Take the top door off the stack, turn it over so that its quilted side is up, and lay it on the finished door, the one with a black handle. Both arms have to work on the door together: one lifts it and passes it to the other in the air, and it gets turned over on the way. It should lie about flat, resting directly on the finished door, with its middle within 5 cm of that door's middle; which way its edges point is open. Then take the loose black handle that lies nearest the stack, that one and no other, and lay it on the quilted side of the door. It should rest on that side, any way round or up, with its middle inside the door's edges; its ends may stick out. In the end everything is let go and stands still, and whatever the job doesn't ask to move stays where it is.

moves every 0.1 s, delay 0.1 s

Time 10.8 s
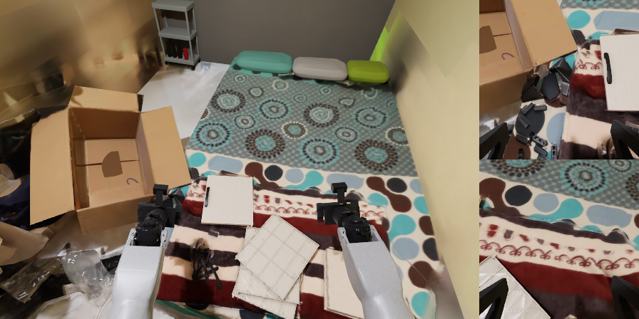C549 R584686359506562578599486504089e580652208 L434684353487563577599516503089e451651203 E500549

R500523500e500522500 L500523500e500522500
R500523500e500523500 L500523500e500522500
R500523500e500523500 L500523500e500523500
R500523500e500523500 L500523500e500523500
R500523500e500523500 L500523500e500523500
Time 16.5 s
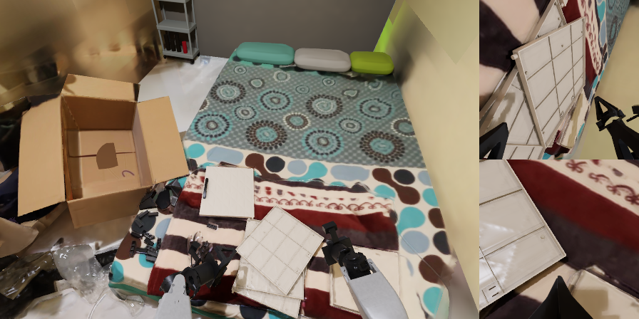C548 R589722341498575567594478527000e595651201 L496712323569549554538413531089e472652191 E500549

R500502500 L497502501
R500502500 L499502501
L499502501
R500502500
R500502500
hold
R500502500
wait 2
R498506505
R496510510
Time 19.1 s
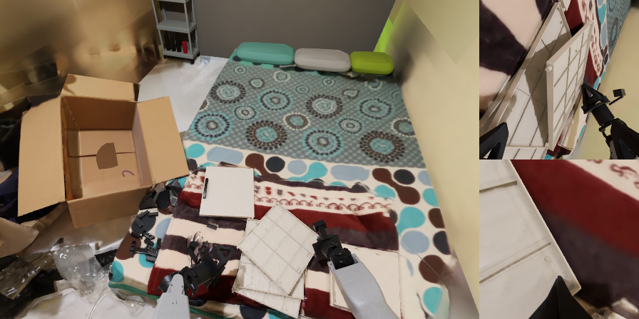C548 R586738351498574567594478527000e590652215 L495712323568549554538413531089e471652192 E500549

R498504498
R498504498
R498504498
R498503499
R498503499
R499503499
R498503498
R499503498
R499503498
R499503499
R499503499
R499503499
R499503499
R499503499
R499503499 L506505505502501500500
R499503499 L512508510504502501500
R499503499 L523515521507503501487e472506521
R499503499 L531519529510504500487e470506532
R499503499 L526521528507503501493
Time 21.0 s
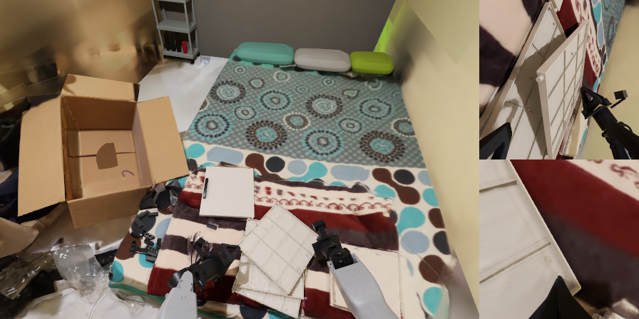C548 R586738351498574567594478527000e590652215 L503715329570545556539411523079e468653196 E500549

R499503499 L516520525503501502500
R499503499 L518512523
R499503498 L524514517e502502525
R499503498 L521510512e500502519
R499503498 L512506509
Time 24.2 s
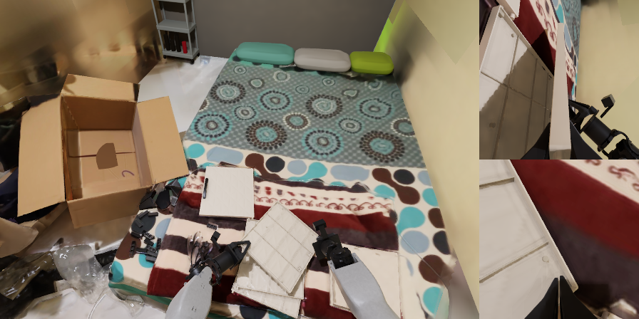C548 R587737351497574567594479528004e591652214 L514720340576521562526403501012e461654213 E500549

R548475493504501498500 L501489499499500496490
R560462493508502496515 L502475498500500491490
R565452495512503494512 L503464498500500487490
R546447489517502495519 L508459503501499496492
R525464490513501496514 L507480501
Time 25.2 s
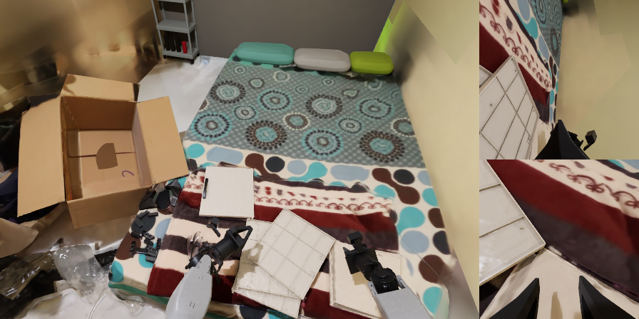C548 R608721338497564576594475524034e603648194 L515699346574513566519402498000e463654209 E500549

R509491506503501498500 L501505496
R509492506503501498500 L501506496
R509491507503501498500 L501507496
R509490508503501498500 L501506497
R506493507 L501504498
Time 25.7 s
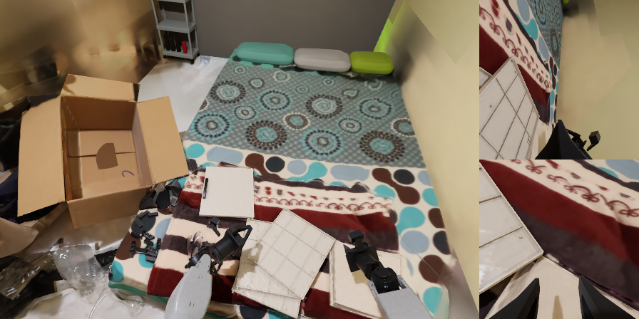C548 R608720338498563578594474523034e603647194 L515698346574513566519402497000e463654209 E500549

R503496504 L500503498
R502498502 L500503498
R501499502 L500503499
hold
hold
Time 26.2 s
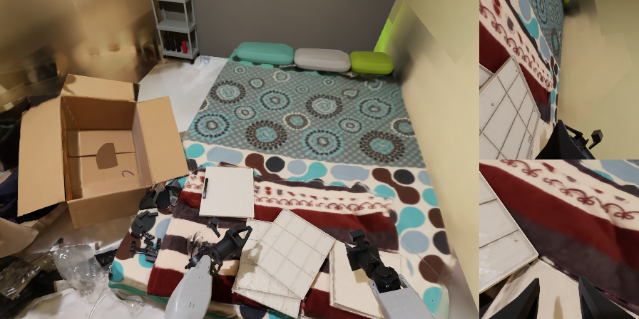C548 R609719339499562579594473523034e603648195 L515699346575513565519402498000e463654207 E500549

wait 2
R495502503499500500495 L498503495498500501514
R490504506497500500495 L494506491497500502508
R478506514494501500485 L487510481494500503523
R467506521493500500488 L482515473491500505516
R459509525492500501484 L476517467490499505531
R458512526492500501491 L475519465490499506522e479497470
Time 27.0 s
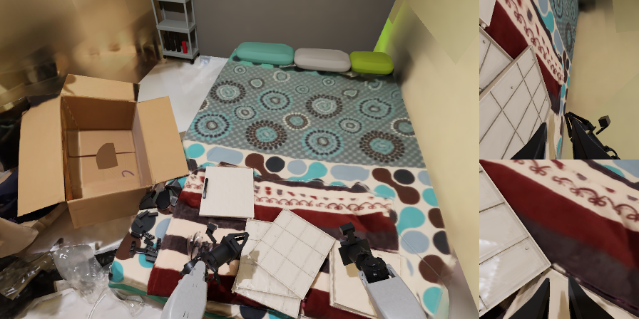C548 R599721345500570572593475525009e600649201 L509704336573526563526404509032e461653200 E500549

R473516519495500500492 L476519464489500506533e475496472
R486519512498500500500 L474519465489501506523
R496523504 L476516467490500505530
R500527498 L479515469491500505520
R499522499 L486511476493500504518e476495485
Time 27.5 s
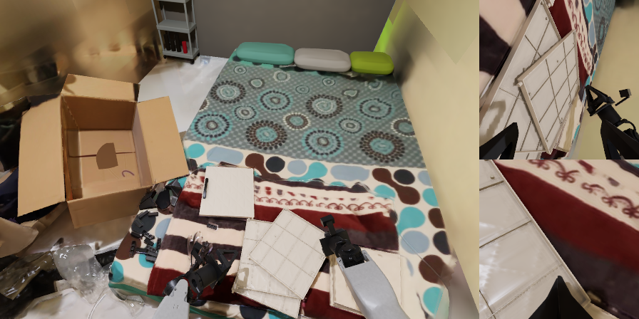C548 R592730350500573569594476525000e594652211 L498713320570545556536411527080e453651188 E500549

R497517500 L490508484496500502509e472496492
R494510501 L490505493499500502505
R492507502 L492501501
R488506500 L499499502e485499503
R483505498 L502499502e482499505
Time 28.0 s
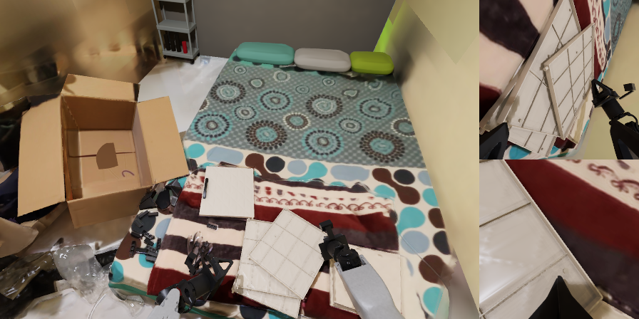C548 R592734350501573568594475525000e592652212 L496715315569548555536412531088e446649184 E500549

R479505496 L498501501
R479505496 L490501505
R483504497 L499500502
R488504497 L505501498e484499504
R492503498 L503502498e485499504
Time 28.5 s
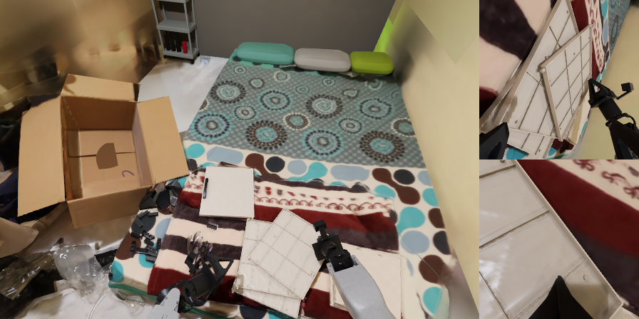C548 R586734350501572569594475525000e589652212 L496714315569548555536412531088e443649185 E500549

R494503498 L496502501
R495503498 L495501503
R496503498 L503501500
R496503498 L504502498
R496503499 L502502498
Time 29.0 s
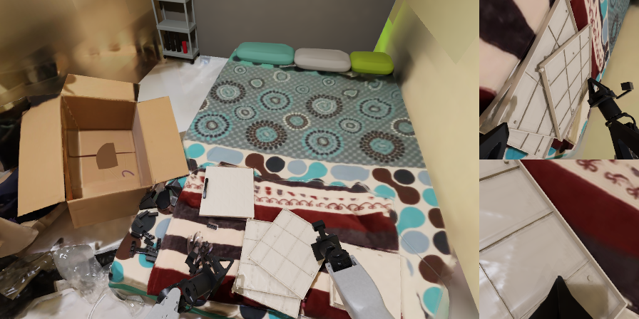C548 R585734350501572569594475525000e589653212 L495714315569548554537412531088e440648186 E500549

R497503499
R498503499
R499502499
hold
R500502500
R500502499
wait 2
R500503500
R500502500
R501497501
R503493503
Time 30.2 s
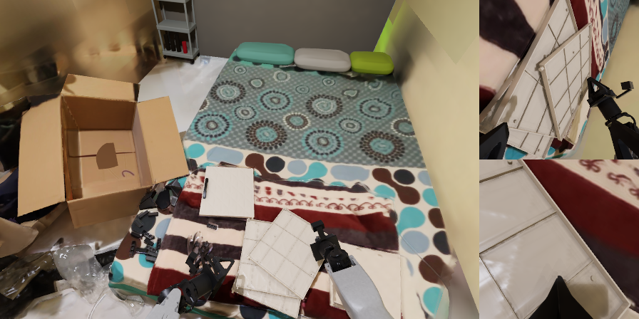C548 R584734350500573569594476526000e589653211 L495714315569548554537412531088e440648186 E500549

R508484500499500500500
R514476497498500500500
R520482477496501499500
R526493458493501499500
R522506448492501499500
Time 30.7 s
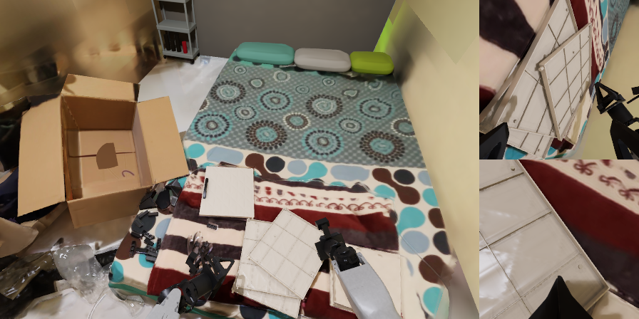C548 R588726342499577563594479528000e593651205 L495714315569548554537412531088e440648186 E500549

R520513451492500499500
R512516473496500499500
R507519493
R499512509
R492505513
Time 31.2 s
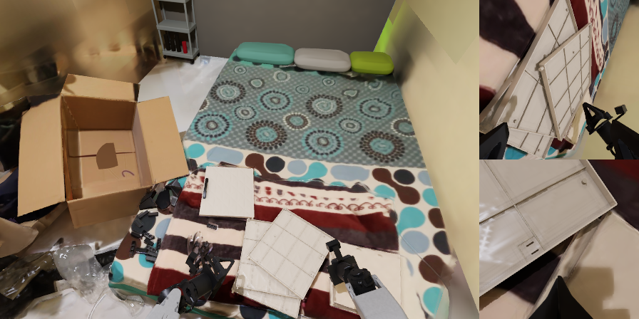C548 R594736327501583556593480529000e597649196 L495714315569548554537412531088e440648186 E500549

R485500514
R485499513
R487499513
R487499512
R488494510
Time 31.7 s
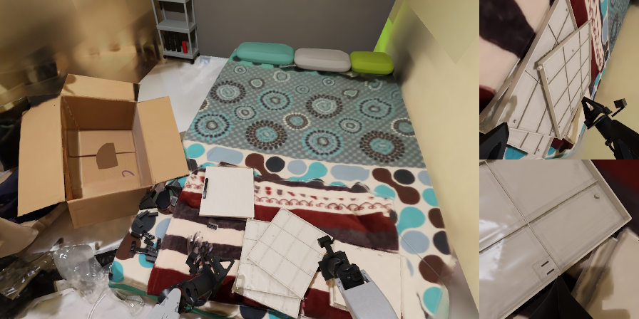C548 R587736332501582557593479529000e594651199 L495714315569548554537412531088e440648186 E500549

R491489508
R500478507
R508469507
R522468523507500500500
R538473537512501499500
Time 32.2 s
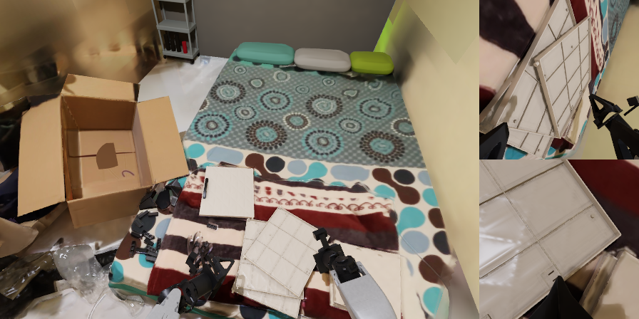C548 R583727335498582558594481530000e593651200 L495714315569548554537412531088e440648186 E500549

R537482533510501498500
R524485527507500499500
R510491516504500500500
R505497507
R503499503
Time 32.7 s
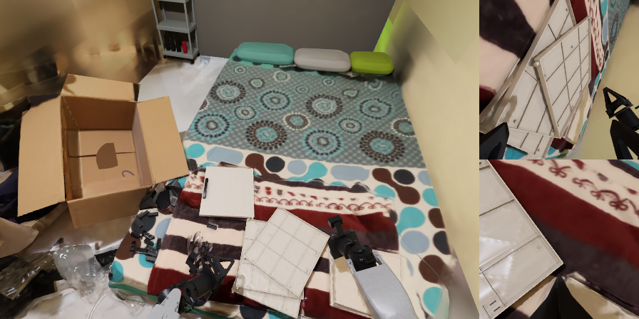C548 R595720346500575567593476527000e598650205 L495714315569548554537412531088e440648186 E500549

R502500502
R502500502
R502500502
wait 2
R498507503
R496513506
R492526510499500501500
R486532516499499501500
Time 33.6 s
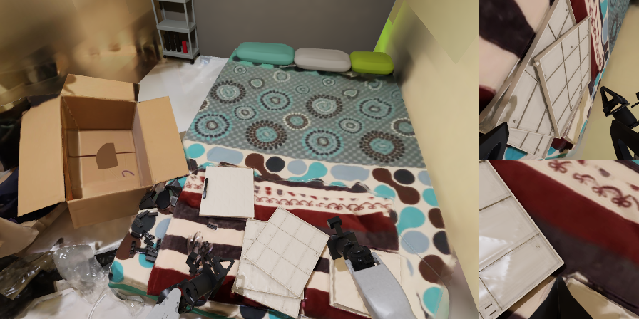C548 R594726347499575566594477527000e597651208 L495714315569548554537412531088e440648186 E500549

R490529513
R495524508
R500517504
R501514501
R500511500
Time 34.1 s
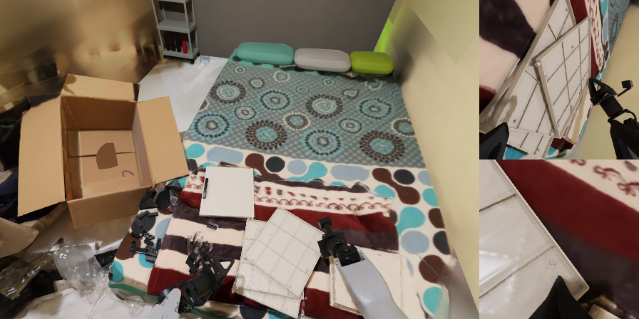C548 R591735352498575566594478527000e593652215 L495714315569548554537412531088e440648186 E500549

R500512499
R499510499
R499508499
R499507498
R499507497
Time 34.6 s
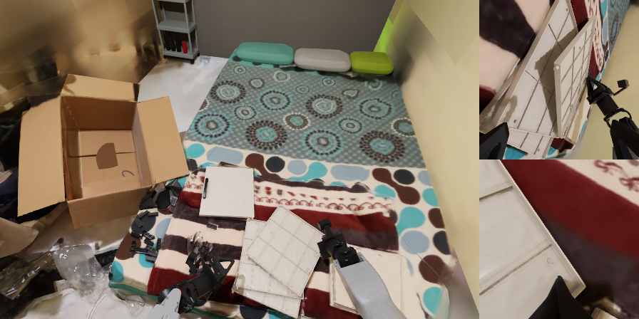C548 R592738352499574567594477527000e592652216 L495714315569548554537412531088e440648186 E500549

R498506497
R498505497
R498505497
R498505497
R499504498
R499504498
R499504498
R499504498
R499504498
R499504498
R499504498
R499504498
R499503498
R499504498
R499504498 L506503505501500499500
R499504498 L512505509503500497500
